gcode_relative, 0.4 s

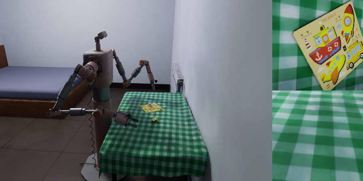R 374 -419 102, 94 -1 -35, 0 -100 1, 78. L 494 230 153, 30 -48 -83, 0 -87 50, 78. Camera 513 -1776 863, -10 93 -34, 99 10 0

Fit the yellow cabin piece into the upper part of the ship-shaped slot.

T1 G91 G1 X5.3 Y11.9 Z-3.2 A-0.4 B1.5 C2.1 S72.4
T2 G91 G1 X-1.0 Y-1.8 Z-0.4 A0.3 B0.1 C-0.3 S77.9
